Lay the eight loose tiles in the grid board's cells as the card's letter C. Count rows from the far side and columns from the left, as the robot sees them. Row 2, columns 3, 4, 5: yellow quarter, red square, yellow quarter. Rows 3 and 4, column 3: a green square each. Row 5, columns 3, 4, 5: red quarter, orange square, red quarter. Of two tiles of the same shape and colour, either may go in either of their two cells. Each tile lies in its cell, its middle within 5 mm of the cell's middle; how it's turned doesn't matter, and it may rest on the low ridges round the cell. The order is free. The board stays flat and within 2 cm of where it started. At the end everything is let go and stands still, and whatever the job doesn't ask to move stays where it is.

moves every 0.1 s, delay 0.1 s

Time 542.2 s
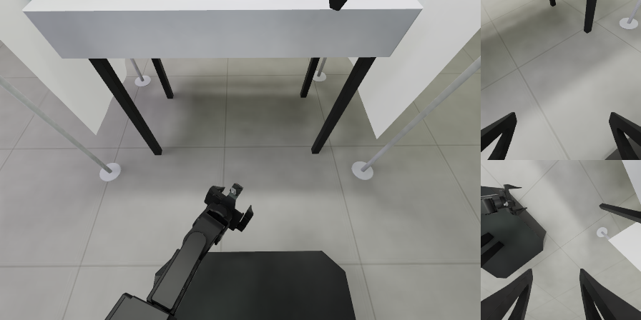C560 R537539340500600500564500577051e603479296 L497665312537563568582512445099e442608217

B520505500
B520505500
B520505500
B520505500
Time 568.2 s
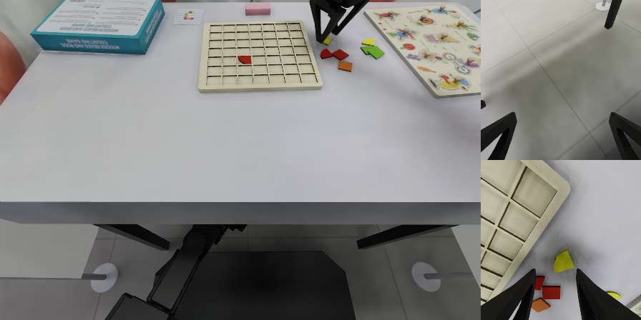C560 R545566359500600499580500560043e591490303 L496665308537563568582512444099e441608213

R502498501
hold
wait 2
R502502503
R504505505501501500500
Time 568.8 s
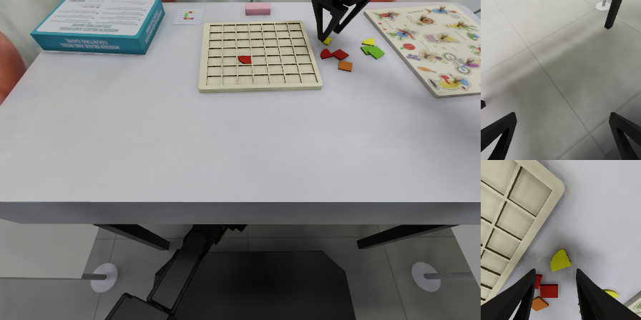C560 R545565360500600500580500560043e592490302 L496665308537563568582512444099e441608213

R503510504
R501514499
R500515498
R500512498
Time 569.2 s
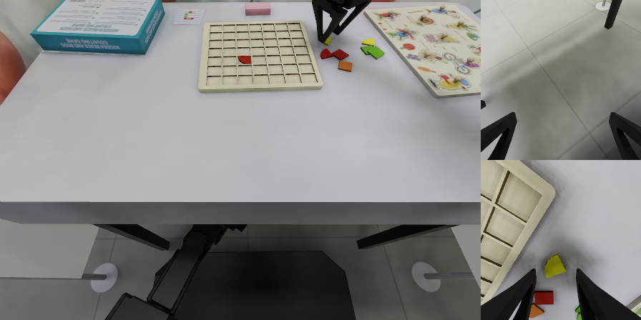C560 R546568361500600501581500559043e592491303 L496665308537563568582512444099e441608213

R500510498
R500508498
R500507498499500500475
R500506498499500500475
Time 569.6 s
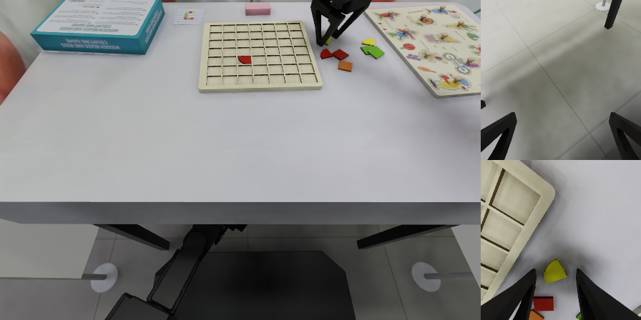C560 R546569361499600501581500559038e592492303 L496665308537563568582512444099e441608213

R501506498498500499486
R501506498
R500506499
R499506498
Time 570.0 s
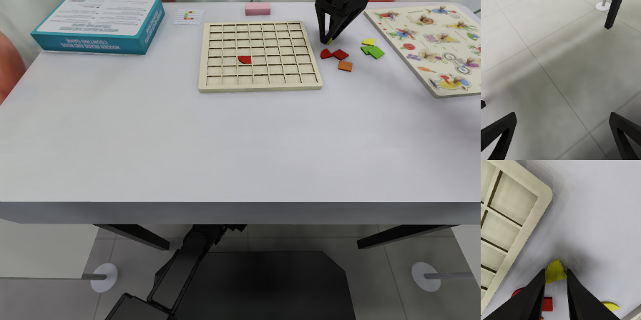C560 R546569361499600501581500559023e592492303 L496665308537563568582512444099e441608213

R500492497499500500506
R501478497
R484475499500494500500
R469475503502489501500
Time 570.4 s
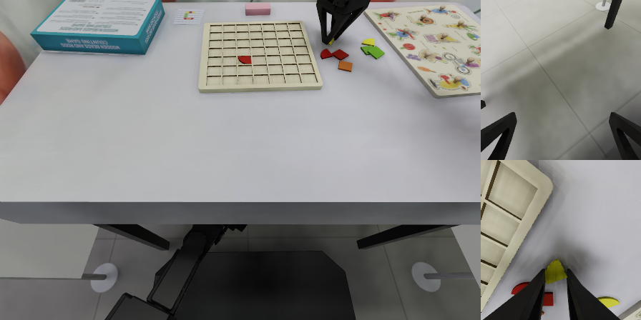C560 R547568360500600498581501559023e591492303 L496665308537563568582512444099e441608213

R459479504502487501500
R451483504502486501500
R453485504502487501500
R456487504502487501500
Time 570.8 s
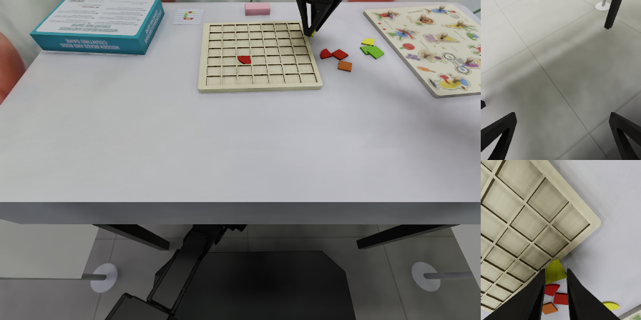C560 R534564360501600498570501572023e584490305 L496665308537563568582512444099e441608213

R471489504502492501500
R471492503501492501500
R466494502501489501500
R457494503502488501500e463497506
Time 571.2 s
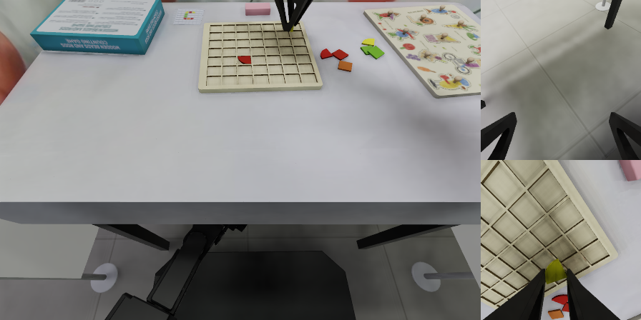C560 R523562361500600499560501580023e575489308 L496665308537563568582512444099e441608213

R465494501501491501500e469494503
R474495502501493499500
R479494504501494500500
R480495504501495500500
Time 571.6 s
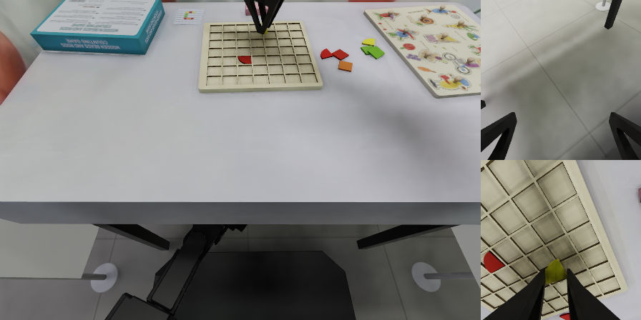C560 R511562361500600499548501588023e565490310 L496665308537563568582512444099e441608213

R478496501501494500500
R479499499500494500500
R484498500501496500500
R486496501501497501500
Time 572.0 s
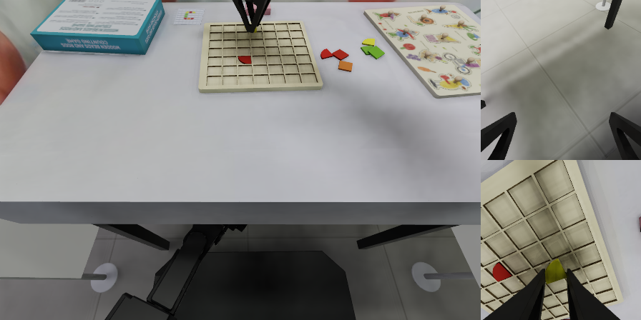C560 R506563362500600499543501590023e559491310 L496665308537563568582512444099e441608213

R487496500501496501500
R489498502e488497499
R491500503e488499500
R495501504
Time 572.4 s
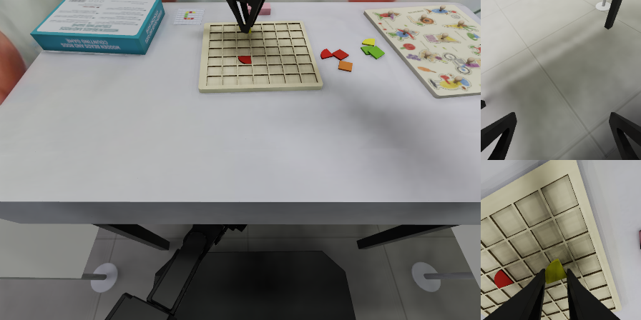C560 R503564362499600499540501592023e557492311 L496665308537563568582512444099e441608213

R495498503
R495498500
R495498498
R495497498
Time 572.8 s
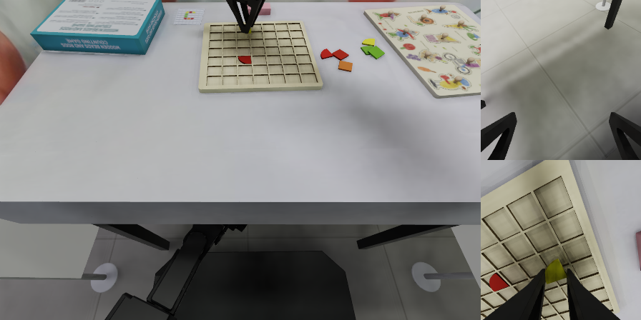C560 R503564364500600500540500592023e555492311 L496665308537563568582512444099e441608213

R495497498
R495497498
R495497499
R496497499
R498498500
hold
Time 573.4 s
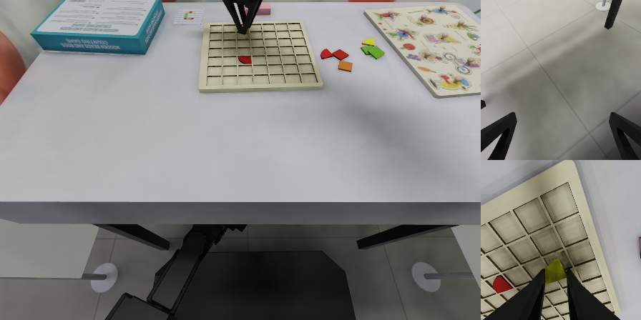C560 R502564363500600500539500592023e555492311 L496665308537563568582512444099e441608213

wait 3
R500501502500501500500
R500503504500502500500
R500504503
R500507502
R500510501
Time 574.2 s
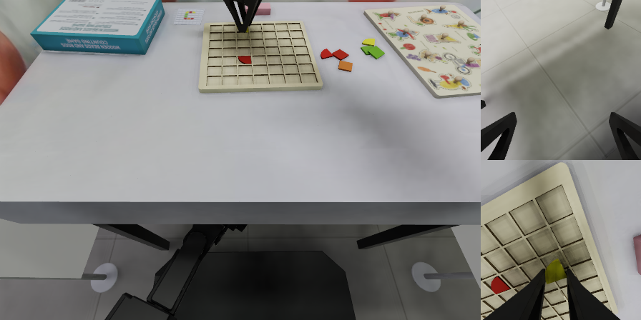C560 R502564364500600501540500592023e554492311 L496665308537563568582512444099e441608213

R500509500
R500508499
R500506499
R500505499
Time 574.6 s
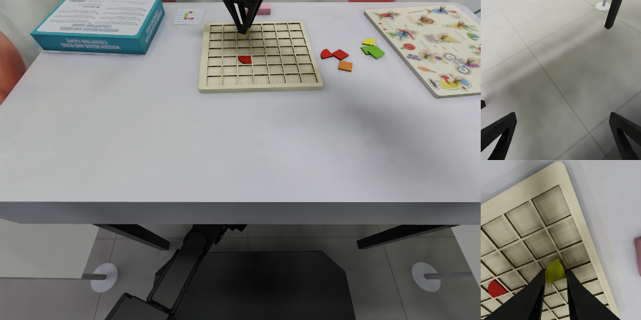C560 R502565365499600500541500591023e554493311 L496665308537563568582512444099e441608213

R500505499
R500505499
R500505499
R500503500
R500500500
hold
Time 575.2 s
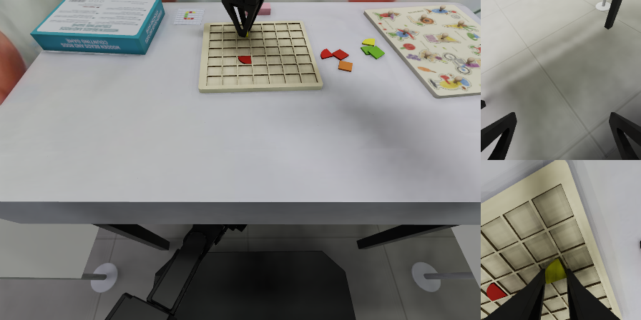C560 R502566364499600500541501591023e554494311 L496665308537563568582512444099e441608213

hold
R500500500500500500514
R500500500500500500510
R500500500500500500506
hold
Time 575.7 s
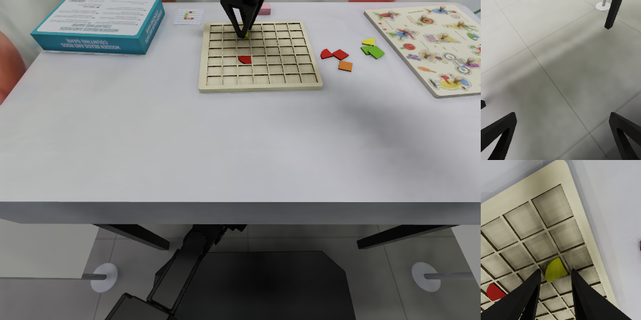C560 R502566364499600500541501591033e554494311 L496665308537563568582512444099e441608213

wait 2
R500491500
R500483500
R512481494
R523480488
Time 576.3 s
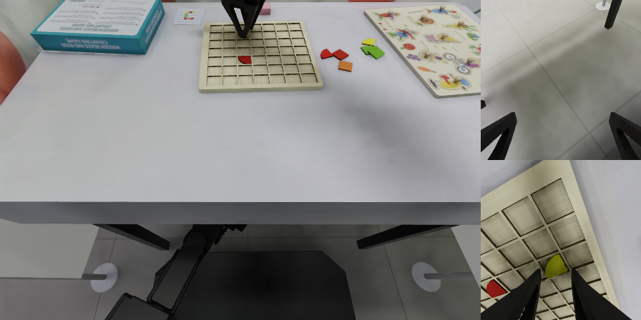C560 R502565364501600499541500591033e555493311 L496665308537563568582512444099e441608213

R534483481500498501500
R539490481
R536496479500498500500
R535498477500497499500
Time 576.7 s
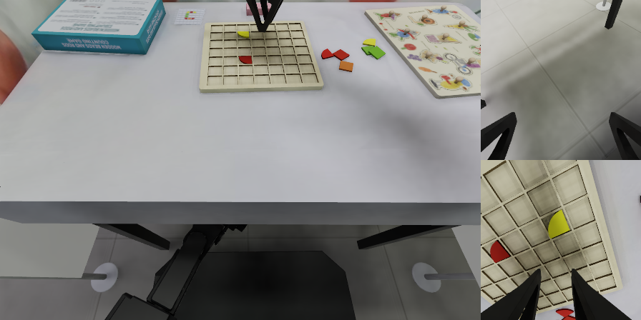C560 R513560358499600500540500592033e567487308 L496665308537563568582512444099e441608213

R523497483
R524496486e530497491
R529497483501498500500e535499489
R534497478499498502500
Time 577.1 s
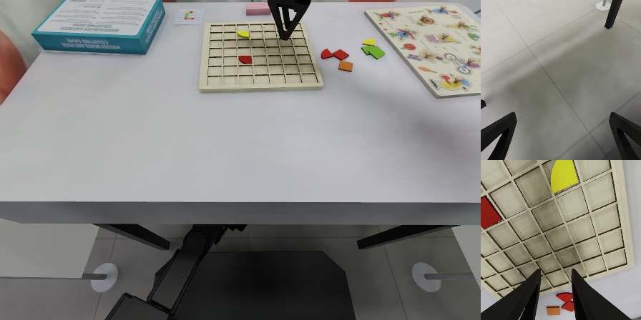C560 R523561353501600500538499593033e578485305 L496665308537563568582512444099e441608213

R524496486
R520495487501498501500
R526496483501497500500
R534498478
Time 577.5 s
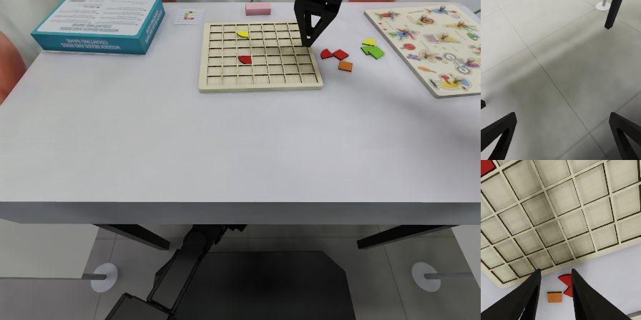C560 R533561348500600499536501593033e589484301 L496665308537563568582512444099e441608213

R528498487
R520500487e525504488
R518501487501498500500e524506489
R516501485500498502500
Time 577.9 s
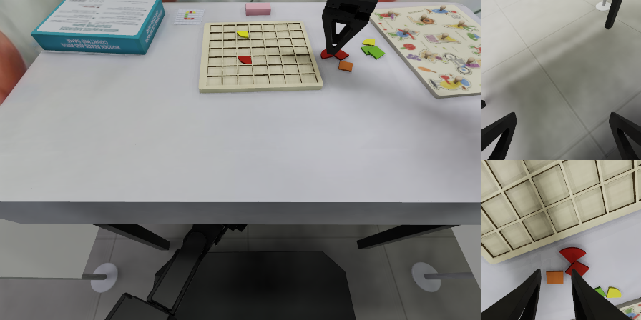C560 R543562343502600500536499593033e598484297 L496665308537563568582512444099e441608213

R517503488
R512503489
R509503490
R509502491
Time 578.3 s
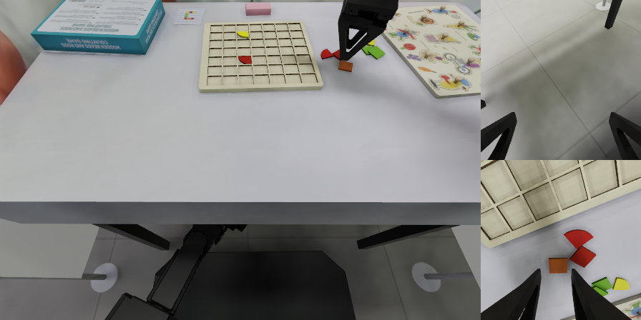C560 R548563340501600500535499594033e604485294 L496665308537563568582512444099e441608213

R509502493500499501500
R507504496
R505506499
R503508500
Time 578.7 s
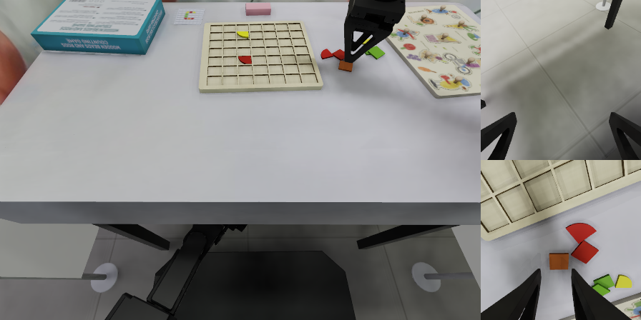C560 R550563339500600501534499594033e606486293 L496665308537563568582512444099e441608213

R503506499
R504503500
R504500500
R503500500
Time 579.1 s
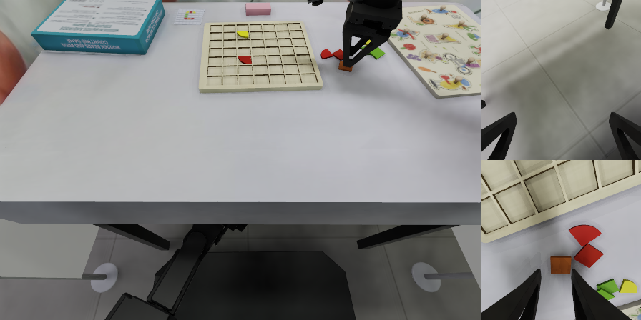C560 R550565339500600500534500594033e606487293 L496665308537563568582512444099e441608213

R503500501
R503500500
R503500500
R503500500
R503500500
R502500500
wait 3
R502502501
R504504502
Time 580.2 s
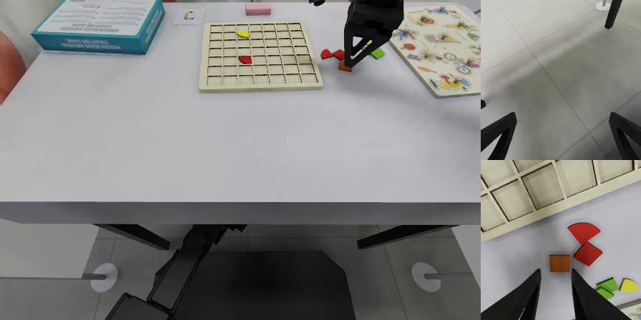C560 R551565339500600500534500594033e606487293 L496665308537563568582512444099e441608213

R505506502
R504508502
R502508501
R501505500e502508502
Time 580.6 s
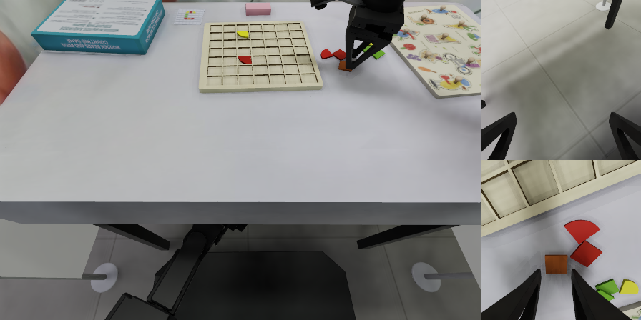C560 R552567340500600501534499594033e607488293 L496665308537563568582512444099e441608213

R500502500e502507501
R498500501
R496496502
R497496502
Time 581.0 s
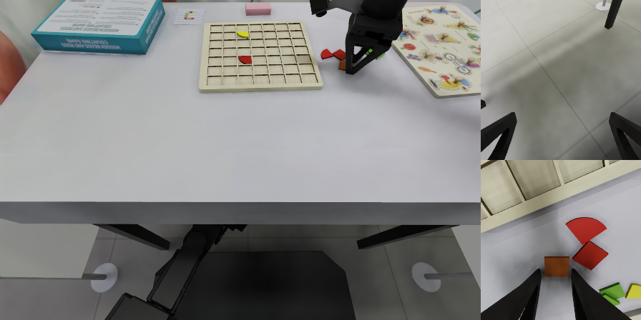C560 R553569339500600500534500594033e608490293 L496665308537563568582512444099e441608213

R497497502
R498498502
hold
hold
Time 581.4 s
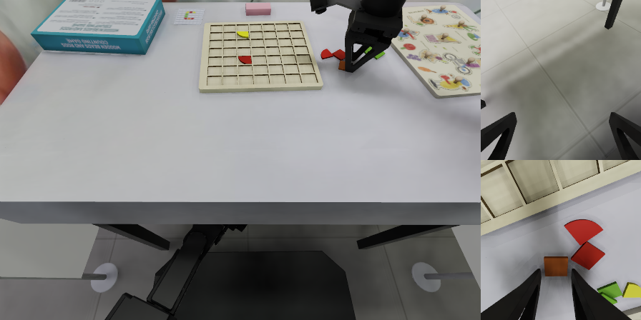C560 R552568340500600500534500594033e608490293 L496665308537563568582512444099e441608213

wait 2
R499502499
R499503498
R499505498
R499507498
R499507497
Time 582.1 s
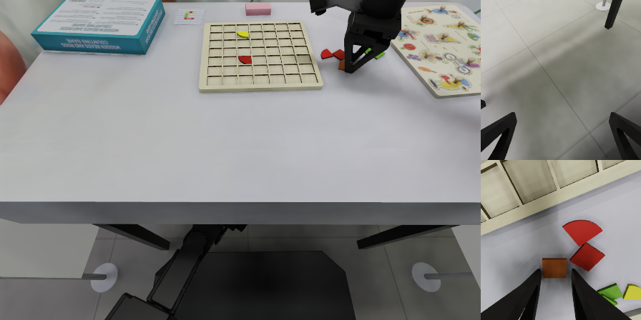C560 R552569340500600500534500594033e608490293 L496665308537563568582512444099e441608213

R499507497
R499507496499499500486
R499507496498499500486
R500506496498499499492
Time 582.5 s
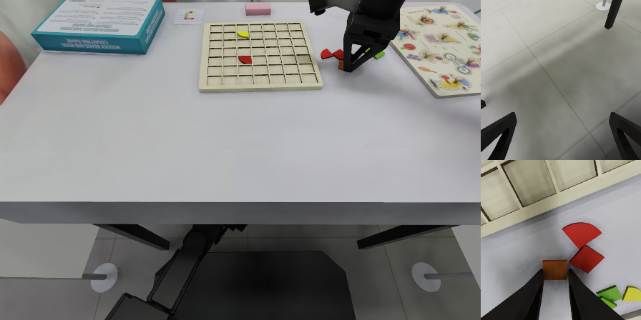C560 R552569340499600501534499594025e608491293 L496665308537563568582512444099e441608213

R500506497
R500506497
R501506497
R501492497499500499506
R501478497
R484476499500496501500
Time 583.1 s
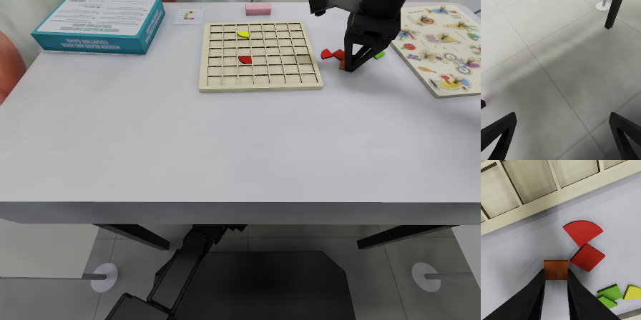C560 R553569339501600499534501594023e607490294 L496665308537563568582512444099e441608213

R468475504502492501500
R461478504502490501500
R456481506503489501500
R458483506502490501500
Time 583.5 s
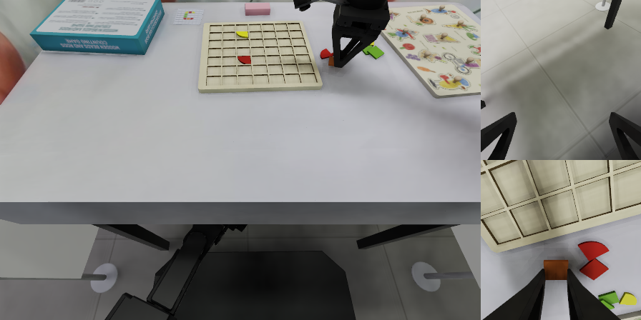C560 R544565338501600498525502597023e602488297 L496665308537563568582512444099e441608213

R459485505502491501500
R458487505502491502500
R458488504502491502500
R459490504501492501500e464489510
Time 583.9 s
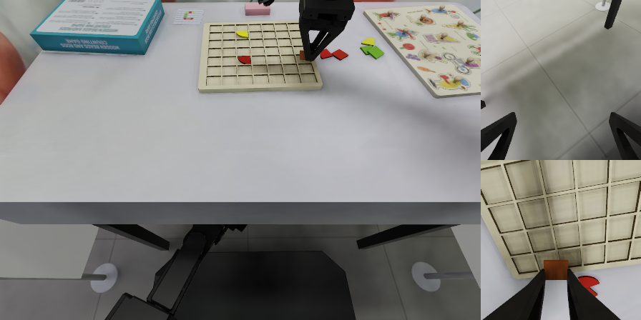C560 R530563340501600499513500599023e591487302 L496665308537563568582512444099e441608213

R473493502500494501500e473488505
R480494503502495499500
R482492505502496500500
R481491505502496500500
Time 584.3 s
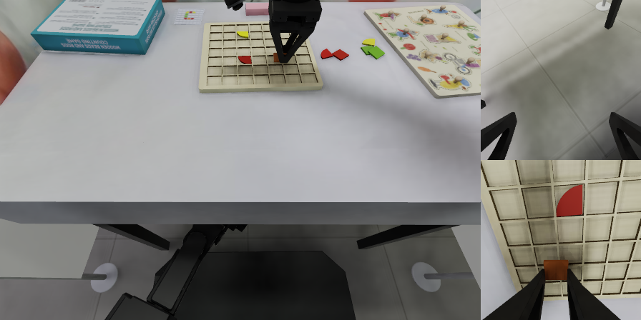C560 R519563339500600498504502600023e581486305 L496665308537563568582512444099e441608213

R479493503502495500500
R482493502502496500500
R486494503501497501500
R487494502501497501500
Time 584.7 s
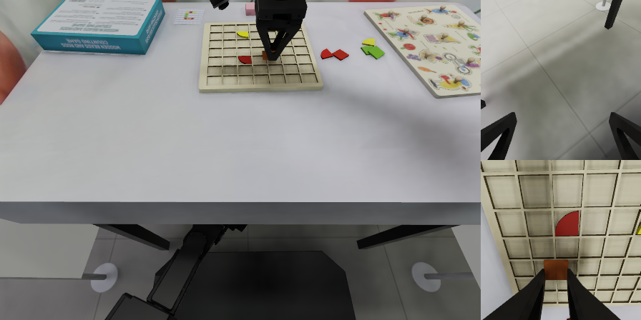C560 R514563340501600499500501600023e576486306 L496665308537563568582512444099e441608213

R488495502e488493500
R490496502e489494500
R495498504
R498498506
